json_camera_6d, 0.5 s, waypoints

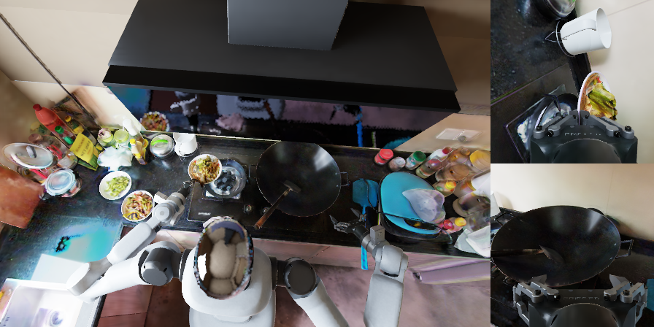R 420 213 1151, -28 -41 87, 95 -27 17, 102. L -256 81 1321, 25 -44 86, 35 -79 -50, 4. Camera 1394, 2 -47 -88
{"right": {"position": [0.420, 0.213, 1.151], "rotation": [-0.160, -0.872, -0.463, 0.948, -0.267, 0.175], "gripper": 0.102}, "left": {"position": [-0.256, 0.081, 1.321], "rotation": [-0.905, -0.422, 0.044, 0.345, -0.793, -0.503], "gripper": 0.004}}

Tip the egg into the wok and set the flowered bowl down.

{"right": {"position": [0.420, 0.213, 1.151], "rotation": [-0.160, -0.872, -0.463, 0.948, -0.267, 0.175], "gripper": 0.102}, "left": {"position": [-0.120, 0.024, 1.281], "rotation": [-0.742, -0.654, 0.148, 0.479, -0.672, -0.565], "gripper": 0.000}}
